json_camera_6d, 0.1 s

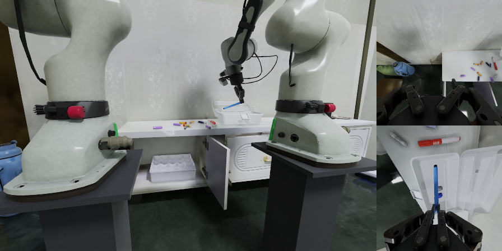R 330 -151 933, 35 86 37, 0 -39 92, 10. L -380 -348 638, -10 77 63, 98 -4 20, 88. Camera 498, 0 -98 -19
{"right": {"position": [0.330, -0.151, 0.933], "rotation": [-0.936, 0.322, 0.143, 0.005, -0.394, 0.919], "gripper": 0.010}, "left": {"position": [-0.380, -0.348, 0.638], "rotation": [-0.174, -0.633, 0.754, 0.980, -0.035, 0.196], "gripper": 0.088}}

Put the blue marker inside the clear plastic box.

{"right": {"position": [0.347, -0.099, 0.937], "rotation": [-0.923, 0.382, 0.036, -0.116, -0.367, 0.923], "gripper": 0.000}, "left": {"position": [-0.380, -0.349, 0.638], "rotation": [-0.174, -0.633, 0.754, 0.980, -0.035, 0.196], "gripper": 0.088}}
